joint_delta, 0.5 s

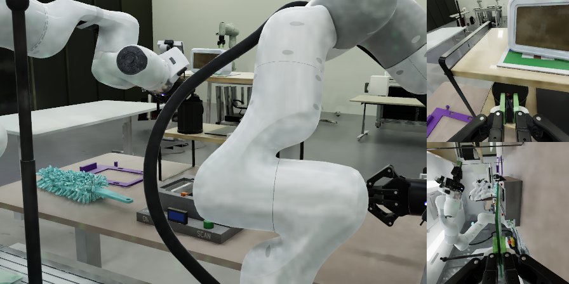R joints 13 27 -58 -130 58 57 -74, 354 -445 128, -2 100 -10, 1 -10 -100, 5. L joints 42 -46 -69 -136 47 167 -94, 544 109 292, 92 20 -32, 21 -98 1, 12. Camera -639 -652 458, 85 47 -22, 49 -87 0

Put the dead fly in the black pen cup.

R500500500500500500500495 L580489460530509536483488
